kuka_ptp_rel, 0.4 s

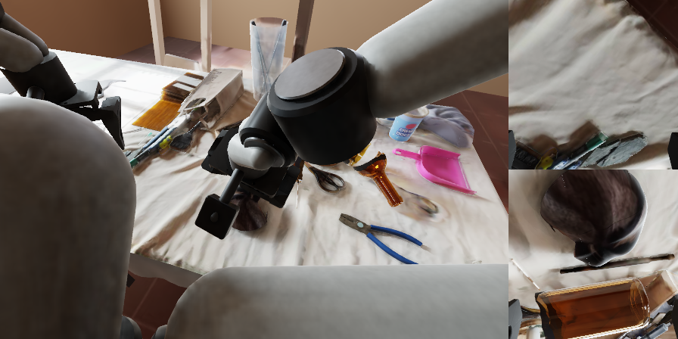R joints -115 31 -93 -137 4 38 -55, 318 63 130, 38 1 -93, 44 88 19, 89. L joints -45 114 -25 -125 5 -64 -75, 334 317 193, -1 -1 -100, -33 94 0, 89. Torso joints 480. Base. Camera 56 59 428, 70 -1 -72, -1 -100 0

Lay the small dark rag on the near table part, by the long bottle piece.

R: PTP_REL {A1 -0.16, A2 0.04, A3 0.27, A4 -0.12, A5 0.12, A6 -0.48, A7 -0.40}
R: GRIP(89.6)
